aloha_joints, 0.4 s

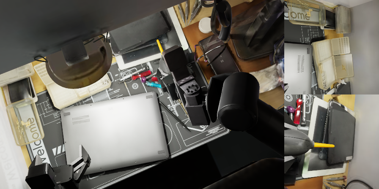R joints 9 -25 25 -128 -51 52 -54, 362 -135 80, 68 -3 -73, 5 -99 9, 43. L joints 55 16 3 -142 11 27 2, 262 225 109, 81 -13 -57, -16 -99 0, 107. Camera 170 29 841, 19 -8 -98, -38 -93 0
[0.959, 0.282, 0.055, -2.477, 0.195, 0.465, 0.039, 1.00, 0.166, -0.435, 0.435, -2.232, -0.882, 0.910, -0.950, 0.40]

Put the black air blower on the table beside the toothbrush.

[0.959, 0.282, 0.055, -2.477, 0.195, 0.465, 0.039, 1.00, 0.226, -0.492, 0.456, -2.309, -0.863, 0.908, -0.954, 0.30]
